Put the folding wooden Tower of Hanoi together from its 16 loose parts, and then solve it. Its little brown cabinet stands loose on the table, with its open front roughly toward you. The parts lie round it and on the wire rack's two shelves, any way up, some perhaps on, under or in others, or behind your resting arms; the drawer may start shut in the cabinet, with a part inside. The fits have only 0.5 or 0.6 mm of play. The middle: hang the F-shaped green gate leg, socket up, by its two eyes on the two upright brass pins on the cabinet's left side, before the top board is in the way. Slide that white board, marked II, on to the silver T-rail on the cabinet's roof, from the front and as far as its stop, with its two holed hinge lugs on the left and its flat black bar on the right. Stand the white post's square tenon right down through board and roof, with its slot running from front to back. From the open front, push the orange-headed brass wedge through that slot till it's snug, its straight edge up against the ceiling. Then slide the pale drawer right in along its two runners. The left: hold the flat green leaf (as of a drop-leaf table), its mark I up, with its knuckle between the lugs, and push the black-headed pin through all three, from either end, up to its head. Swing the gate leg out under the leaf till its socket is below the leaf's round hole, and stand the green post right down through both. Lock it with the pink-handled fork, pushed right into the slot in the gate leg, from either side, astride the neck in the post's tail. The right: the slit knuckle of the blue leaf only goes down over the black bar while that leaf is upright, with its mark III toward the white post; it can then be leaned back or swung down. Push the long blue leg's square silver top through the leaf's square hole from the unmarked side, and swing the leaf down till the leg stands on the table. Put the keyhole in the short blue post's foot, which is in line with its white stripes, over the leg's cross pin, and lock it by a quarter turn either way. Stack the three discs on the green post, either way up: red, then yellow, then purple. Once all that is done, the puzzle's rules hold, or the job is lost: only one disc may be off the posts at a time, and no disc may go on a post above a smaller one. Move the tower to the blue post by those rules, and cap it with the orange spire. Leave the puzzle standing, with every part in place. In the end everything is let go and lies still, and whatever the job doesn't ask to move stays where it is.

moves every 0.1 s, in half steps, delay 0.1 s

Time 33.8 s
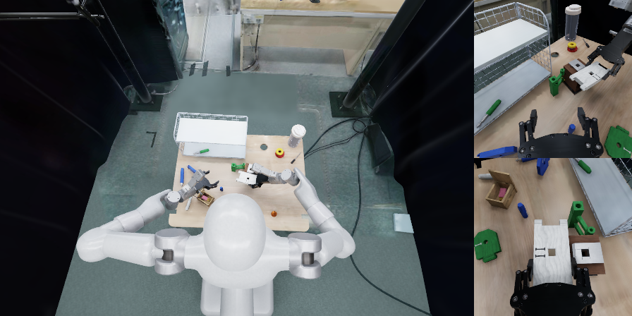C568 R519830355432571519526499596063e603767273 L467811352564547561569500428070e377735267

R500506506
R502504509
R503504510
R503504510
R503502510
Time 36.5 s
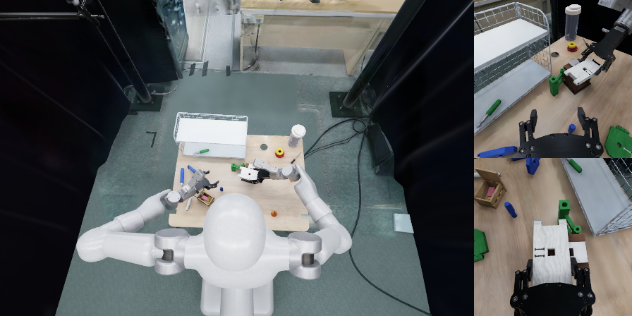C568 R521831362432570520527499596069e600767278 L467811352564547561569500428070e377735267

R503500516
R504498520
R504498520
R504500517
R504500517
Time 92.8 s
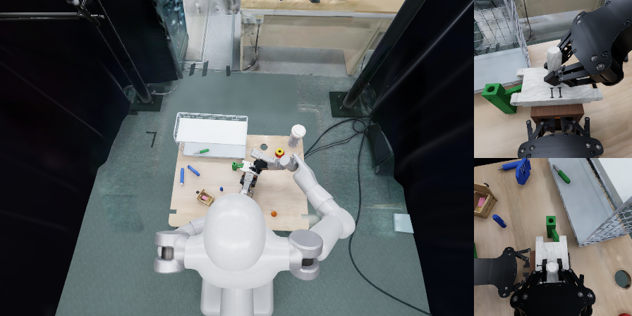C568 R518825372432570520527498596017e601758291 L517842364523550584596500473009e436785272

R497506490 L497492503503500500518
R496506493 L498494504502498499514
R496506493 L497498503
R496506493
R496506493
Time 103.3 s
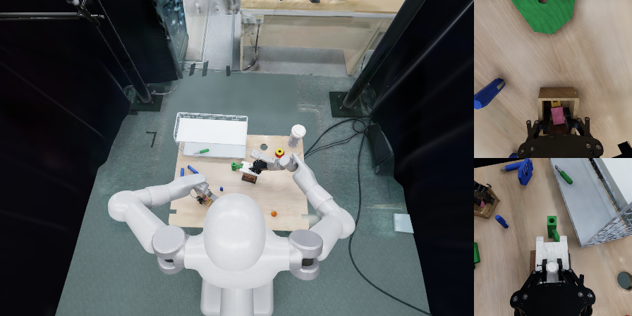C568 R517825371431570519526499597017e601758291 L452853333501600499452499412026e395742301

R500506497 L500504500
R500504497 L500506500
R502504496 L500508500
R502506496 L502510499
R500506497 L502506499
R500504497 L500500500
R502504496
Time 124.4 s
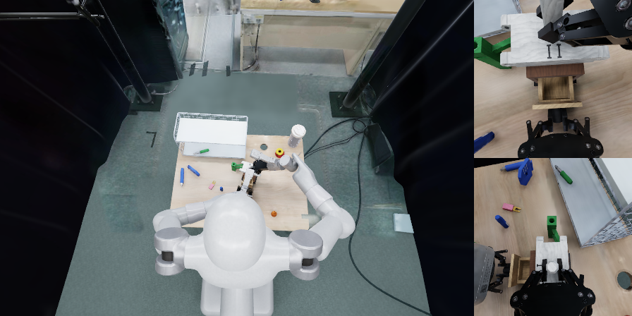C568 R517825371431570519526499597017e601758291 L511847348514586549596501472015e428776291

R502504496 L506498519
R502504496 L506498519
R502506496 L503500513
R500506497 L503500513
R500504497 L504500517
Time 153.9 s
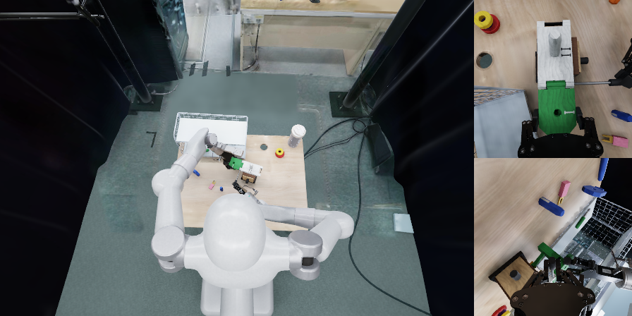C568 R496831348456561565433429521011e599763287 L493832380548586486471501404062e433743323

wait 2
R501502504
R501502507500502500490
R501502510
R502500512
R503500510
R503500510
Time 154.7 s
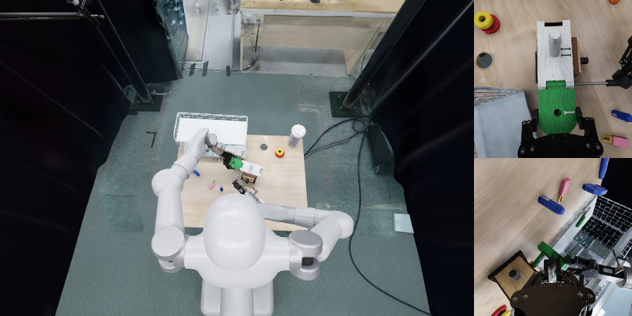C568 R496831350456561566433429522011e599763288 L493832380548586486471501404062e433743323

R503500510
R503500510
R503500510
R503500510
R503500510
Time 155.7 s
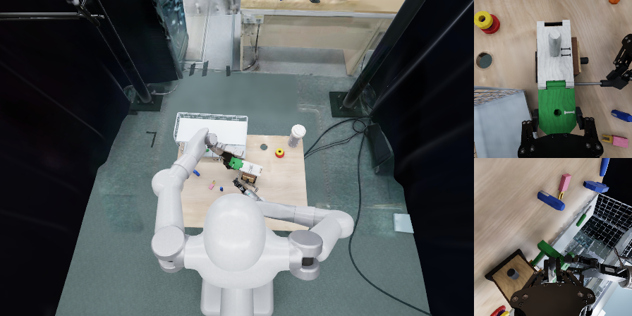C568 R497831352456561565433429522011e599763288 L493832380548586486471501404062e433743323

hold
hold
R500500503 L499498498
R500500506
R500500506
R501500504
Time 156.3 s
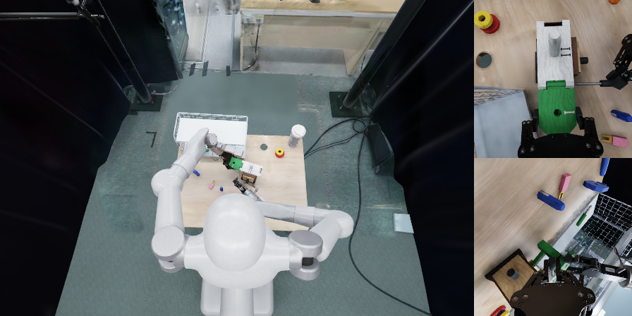C568 R497831352456561566433429522011e599763288 L492832380548586486471501404062e432743323

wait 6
R502500506
R502498506
R502498506
R502498506
R502498506
R502498506
R502498506
R502498506
R502498506
R502498506
R502500506
R504500505
R504500505
R505500503
R504500505
R504498505
R504496505
R504494505
R501494504
R500496506
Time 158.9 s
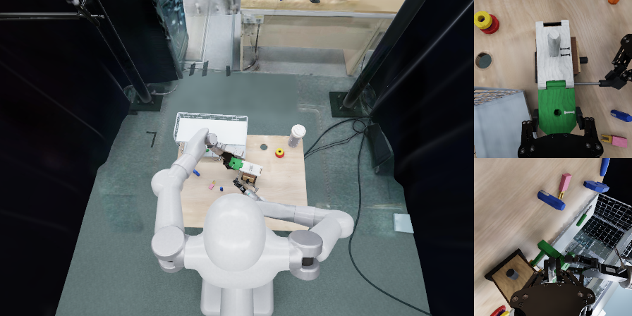C568 R497831352456562565433429522011e599763288 L493831380548586486471501404062e432743323

R500498506
R500498506
R500498503
R500498503
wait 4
R501498504
R501500507
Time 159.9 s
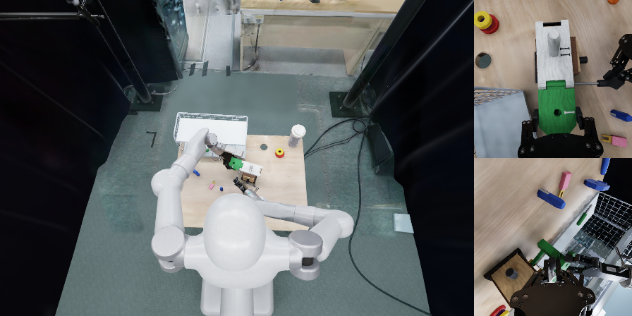C568 R497831353456562565433429522011e599763288 L492831380548586486471501404062e432743323

R502500509
R502500509
R502500509
R502500509
R503500510
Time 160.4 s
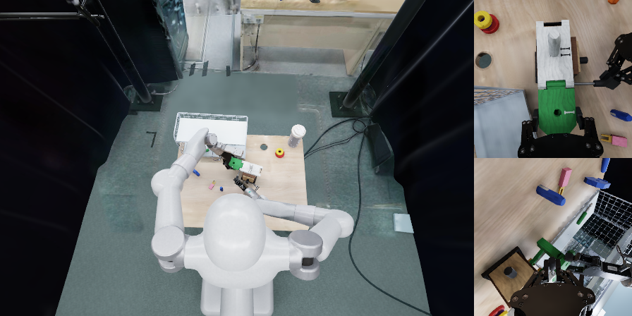C568 R497831355456561565433429522011e599762289 L492831380548587486471501404062e432743323

R505500512
R506500513
R507500515 L503500497
R509500516 L505500496
R508498519 L505500496
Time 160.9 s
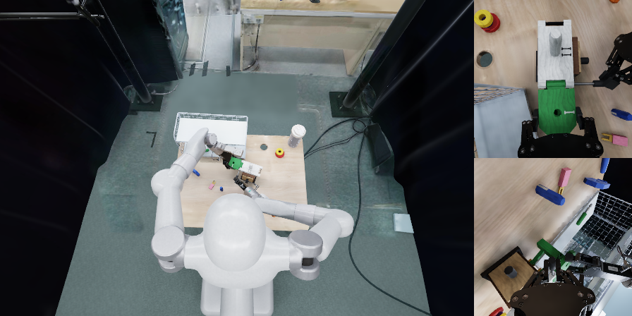C568 R497831355455562565433429521011e599762289 L492831380548587487471501404062e432743323

R510498521 L505500496
R500500500500500500490 L503500495
R500500500 L505500493
L505500493
L505500493
L505500493
R505498503502502499490 L505500493
R510498502504504499490 L505500493
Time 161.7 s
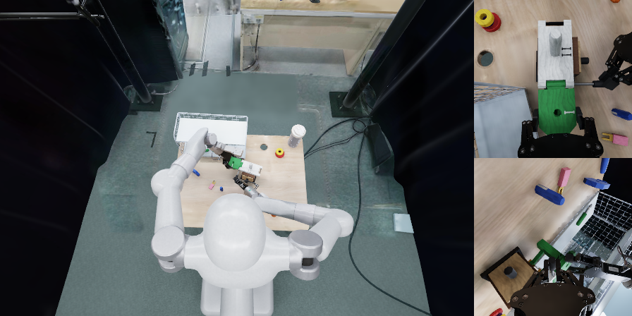C568 R497831356455562564433429521011e599762289 L492831381548587487471501404062e432743323

R508498503 L505502493
R507498505 L503502495
R507498505 L503502497
R507498505 L503502497
R507498505 L502502496
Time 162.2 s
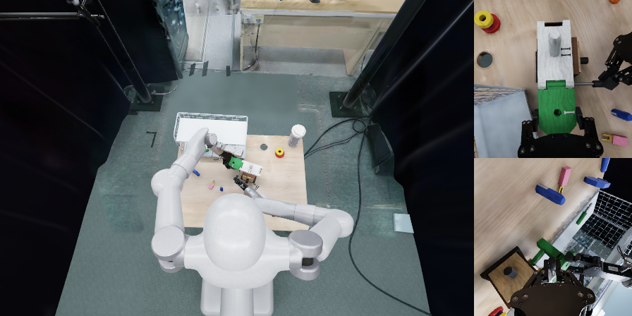C568 R497831355455561565433429521011e599762289 L492831380548587486471501404062e432743323

R505498506 L502502496
R504498505
R504498505
R504500507
R504500507
R504500507
R502500506
R502500506 L502502496
R504500507 L502502496
R504498507 L502500496
R504498505 L502500496
R502498506 L502502496
R502498506 L502502496
R504500505 L502502496
R503502503 L502502496
R503502503 L502502496
R505502503 L502502496
R505500503 L502502496
R505498503 L502502496
R504496505 L502502496
R502496506 L502502496
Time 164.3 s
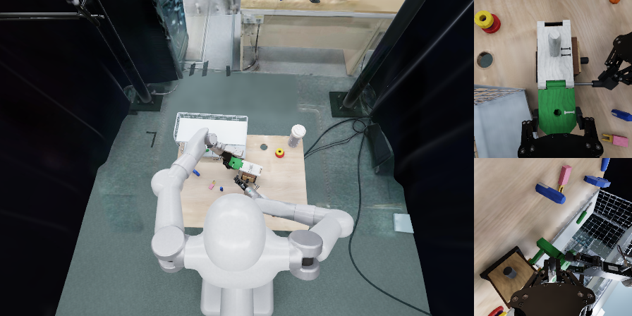C568 R498831356456561566433429521011e599762289 L492831380548587486471501404062e432743323

R502496506
R500496506
R501498507
R501500507
R502500506
R502498506
R504498505
R504498505
R502498506
R502500506
R502500506
R502498506
R504498505
R504498505
R504498505
R503496503
R501496504
R501496504
R502498506
R501500507
R502500506
R502502506
R504502505
R505502503
R505500503
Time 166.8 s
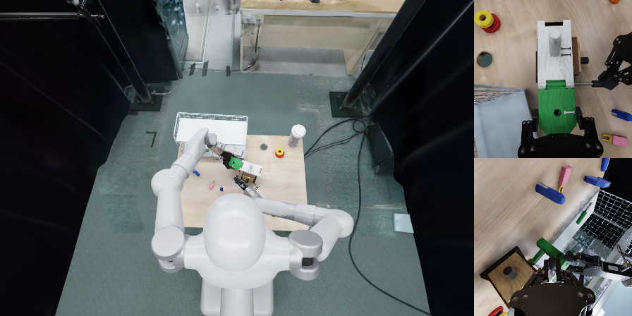C568 R498831356456561566433429521011e599762289 L492831380548587486471501404062e432743323

R505498506
R505498506
R504498507
R502498506
R502498506
R504498507
R504498507
R502498506
R502498506
R504498507
R504498507
R504500505
R503502503
R504502505
R505502503
R505500503
R504498505
R504496505
R504496505
R502496506
R501496507
R501498507
R501500507
R504500507
R504498507
R504498507
R504498507
R504498507
R504498507
R504498507
R504498507
R504498507
R504498507
R504498505
R504496505
R504496505
R501496504
R502498506
R501500507
R502500506
R502502506
R504502505
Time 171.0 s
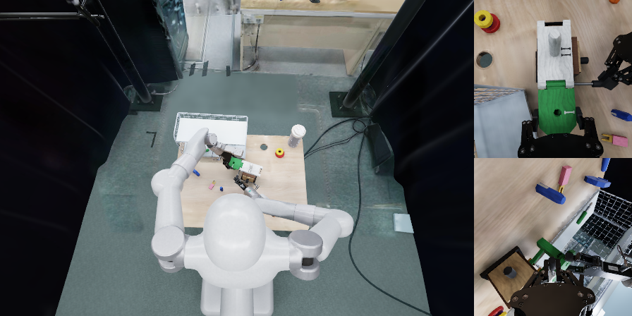C568 R498831356456561566433429521011e599762289 L492831380548587486471501404062e432743323

R507502505
R505500506
R505498506
R505498506
R504498507
R504498507
R504498507
R504498507
R504498507
R504498507
R504498507
R504498507
R504498507
R504498505 L502500499498500501514
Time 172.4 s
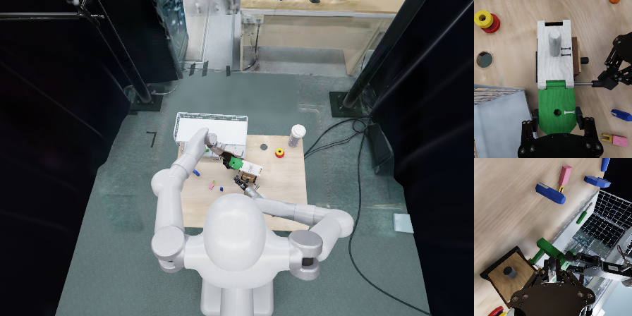C568 R498831356455561566433429521011e599762289 L492831380548587486471501404062e432743323

R503498503 L502500499498500501505
R503498503 L503500497
L503498500
hold
hold
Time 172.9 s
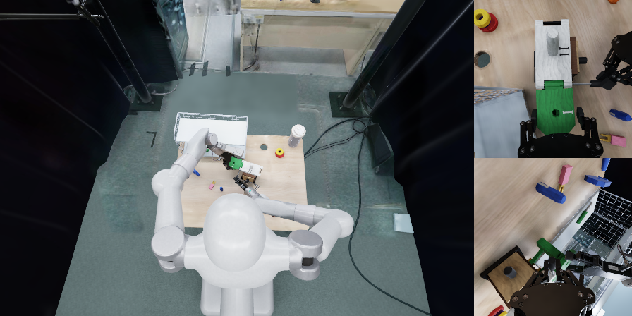C568 R498831356456561566433429521011e599762289 L492832380547587485471500404067e433743323

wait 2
L504498505
L505498509
L504498507
L502498506
L502496506
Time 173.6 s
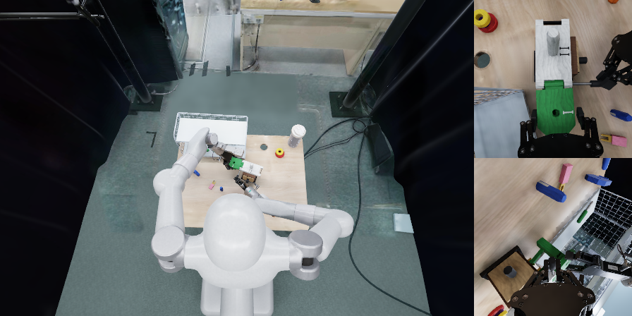C568 R498831356456561566433429521011e599762289 L493832380547587485471500404067e434743323

L502496506
L501496504
L501496504
L502496506
L502496506
L502498506
L501496504
L501496504
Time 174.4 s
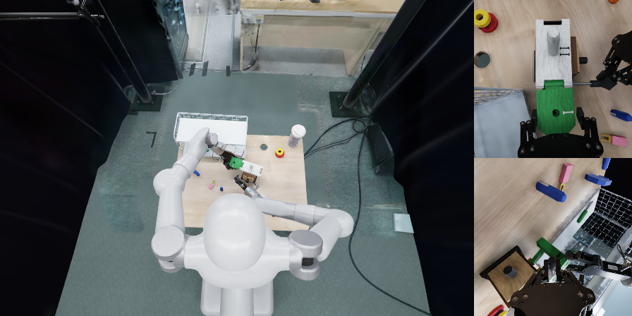C568 R498831356456561566433429521011e599762289 L493832380547587485471500404067e434743323

L501496504
L502498506
L502498506
L501496504
L501496504
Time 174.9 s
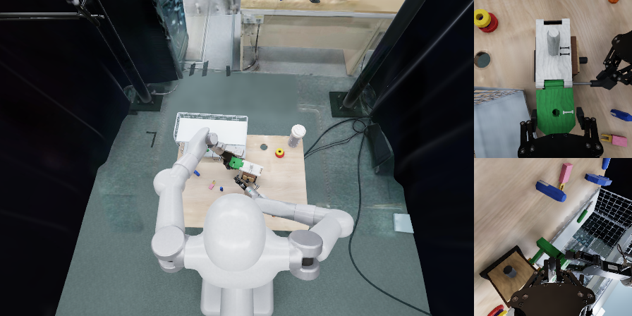C568 R498831356456561566433429521011e599762289 L493832380547587485471500404067e434743323

L501496504
L501496504
L501496504
L502498506
L502498506
L501496504
L503496503
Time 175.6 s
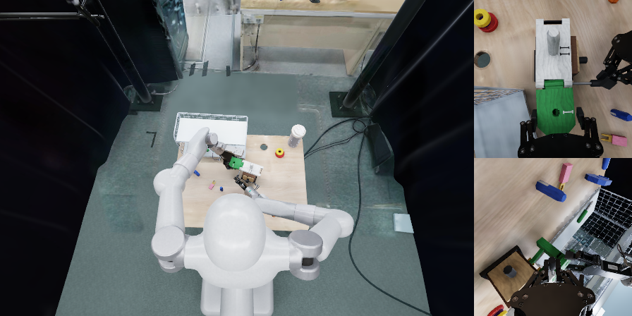C568 R498831356456561566433429521011e599762289 L492832380547587485471500404067e435743323

L501496504
L502498506
L502498506
L501496504
L503496503
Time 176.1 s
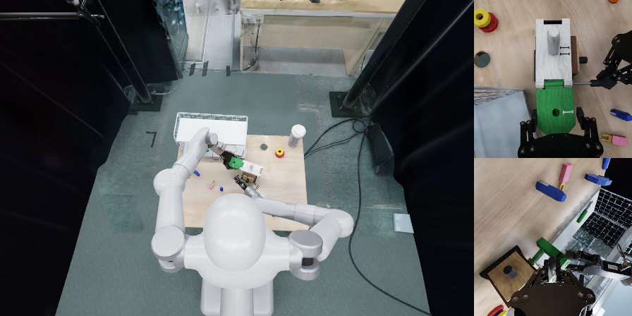C568 R498831356456561566433429521011e599762289 L492832380547587485471500404067e435743323

L501496504
L502496506
L502496506
R500500497496502501490 L504496507
R500500497493502501490 L503496510
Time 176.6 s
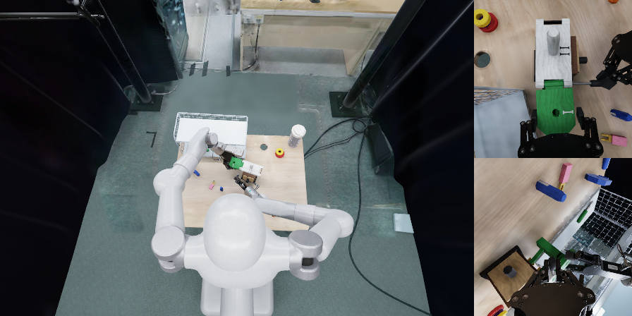C568 R498831356456562566434429523011e599762289 L493832380547587485470499404067e435743323

L503496510
L504496507
L504496507
L502496506
L502496506
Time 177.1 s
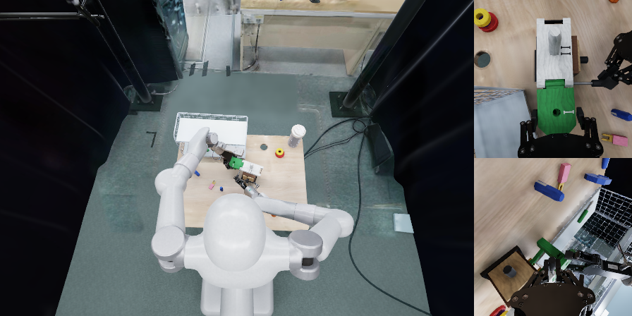C568 R498831356457562565434429524011e599762289 L493832380547587485470499404067e436743323

L502496506
L501496507
L501496507
L501496507
L501496507
L501496507
L501496504
L503498503
hold
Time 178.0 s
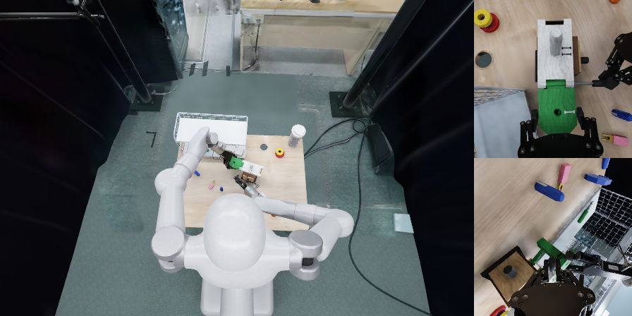C568 R498831356457562565434429524011e599762289 L493832381547587485471500404067e436743323

hold
hold
hold
hold
hold
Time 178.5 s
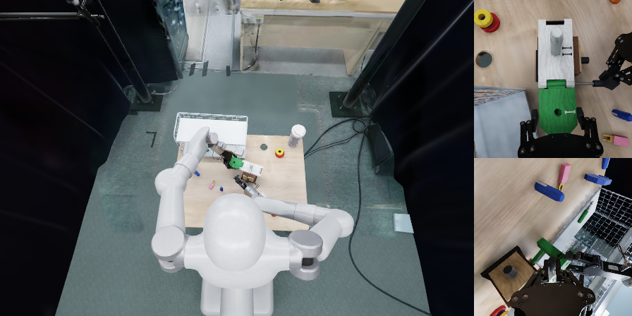C568 R498831356456563565434429524011e599762289 L493832381548587486471500404067e436743323

hold
R503500503
R502500506 L500500503
R504500507
R503500510
R505500512
R505500512
R505500512
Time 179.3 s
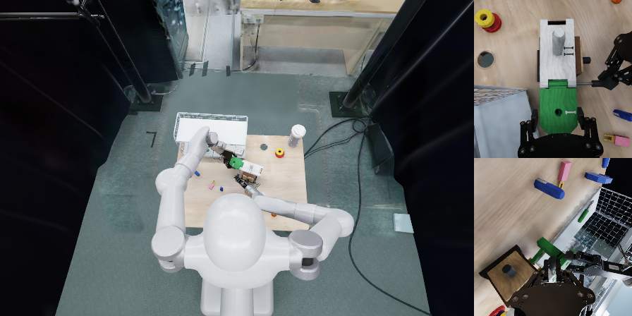C568 R499831358456563565434429524011e599762289 L493832382548587486471500404067e437743323

R505500512
R505500512
R505500509
R505500509
R505500509 Le501490504
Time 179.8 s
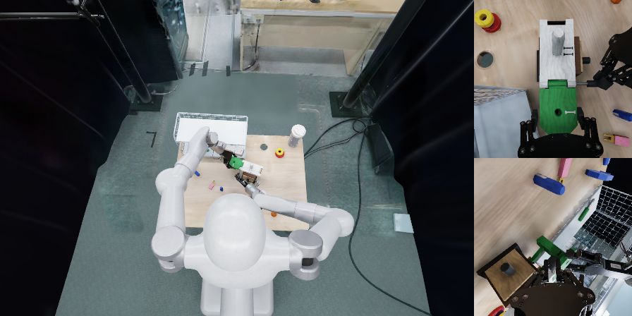C568 R499831359456563565434429524011e599761290 L493832382548587486471500404067e437743323

R505500512 Le501488504
R505500512 L494502502
R505500512
R505500512
R505500512
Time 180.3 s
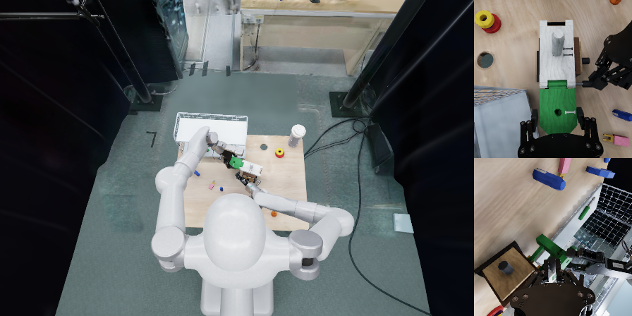C568 R500831361456563565434429524011e599761290 L493831381548587485471500404067e437742324

R505500512
R503500510
R504500507
R503500503
hold
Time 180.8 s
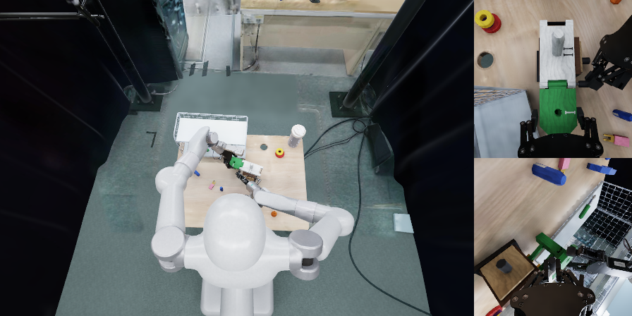C568 R500831363456563565434429524011e599761291 L493831381548587485471500404067e437742324

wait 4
R502500506
R503500510
R504500507
R502500506
R502500506
R502500506
hold
